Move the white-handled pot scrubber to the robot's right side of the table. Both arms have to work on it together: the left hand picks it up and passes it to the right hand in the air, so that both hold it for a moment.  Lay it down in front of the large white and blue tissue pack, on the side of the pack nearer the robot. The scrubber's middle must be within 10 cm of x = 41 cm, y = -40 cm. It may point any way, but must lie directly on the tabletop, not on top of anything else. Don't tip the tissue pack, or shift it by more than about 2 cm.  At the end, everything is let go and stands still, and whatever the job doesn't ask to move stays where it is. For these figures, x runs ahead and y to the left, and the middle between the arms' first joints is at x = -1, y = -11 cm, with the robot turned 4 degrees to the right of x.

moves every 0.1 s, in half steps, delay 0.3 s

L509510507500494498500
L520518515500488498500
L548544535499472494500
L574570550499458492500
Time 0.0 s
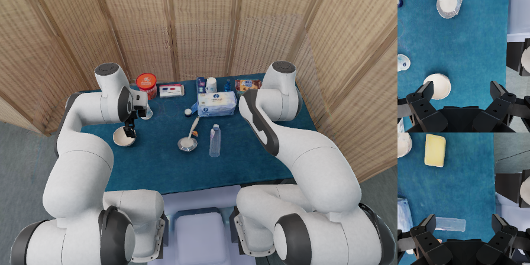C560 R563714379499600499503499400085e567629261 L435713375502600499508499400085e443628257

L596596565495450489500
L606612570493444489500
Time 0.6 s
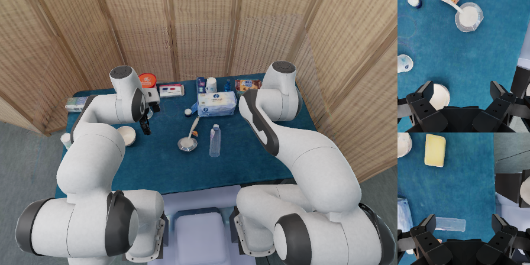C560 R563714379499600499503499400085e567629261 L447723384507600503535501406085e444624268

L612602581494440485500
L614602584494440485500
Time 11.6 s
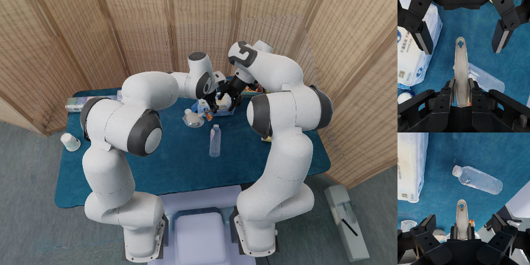C560 R530740422452579462545485412085e561633341 L519741417524597494543484411019e452629326

R494516501504502499460
R494514501504502499460
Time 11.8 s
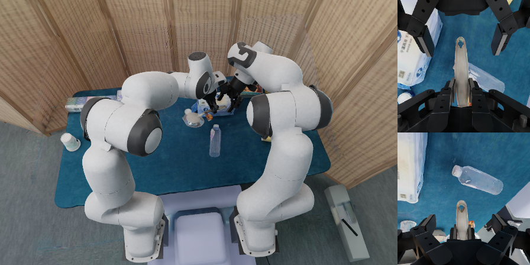C560 R530740422452579462545485412085e561633341 L519741417524597494543484411019e452629326

R496512499502502498460
R496508497502500500460
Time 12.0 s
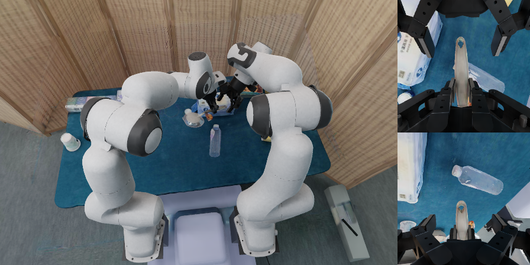C560 R529741422452579462545485412084e561633341 L519741417524597494543484411019e452629326

R500504498500500500460
R502500500500500500460
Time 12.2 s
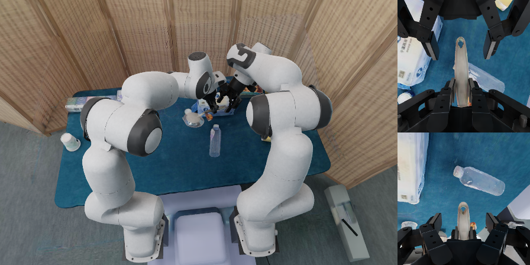C560 R529742422452580463544486412061e561633341 L519741417524597494543484411019e452629326

R504498501500500500473
R504498503500500500481
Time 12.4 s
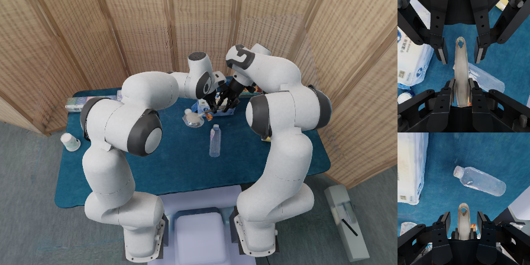C560 R528743422452580463544486411035e560633341 L519741417524597494543484411019e452629326

R504498503500500500482
R504498501500500500482
